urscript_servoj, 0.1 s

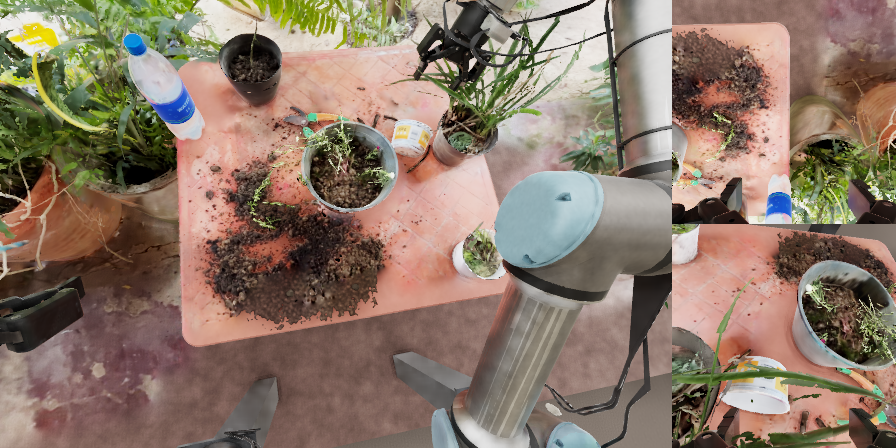R joints 77 -37 32 -60 -72 -5, 740 -258 191, -33 40 -85, 27 91 33, 88. L joints 71 -125 112 -102 -81 -15, 376 360 413, 45 1 -89, 3 100 2, 87. Camera 315 77 773, 24 -12 -96, -16 -98 8
servoj([1.3361, -0.6501, 0.5667, -1.0412, -1.2520, -0.0930]) # right
rq_move(0) # right
servoj([1.2417, -2.1862, 1.9577, -1.7813, -1.4208, -0.2605]) # left
rq_move(2) # left

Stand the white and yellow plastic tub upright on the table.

servoj([1.3865, -0.5119, 0.4415, -0.9818, -1.2534, -0.0416]) # right
